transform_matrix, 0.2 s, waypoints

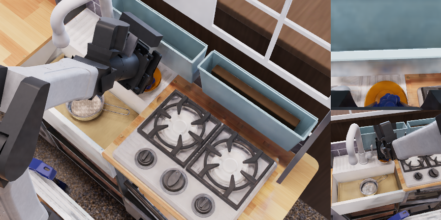R 418 85 27, 74 -5 -67, -6 -100 0, 36. Camera 53 -268 839, 36 28 -89, 62 -79 0
matrix: 0.672 -0.063 0.737 0.418 -0.039 -0.998 -0.050 0.085 0.739 0.005 -0.674 0.027; gripper: 0.036

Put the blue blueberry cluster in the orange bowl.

matrix: 0.660 -0.046 0.750 0.422 -0.028 -0.999 -0.037 0.087 0.751 0.004 -0.661 0.020; gripper: 0.025
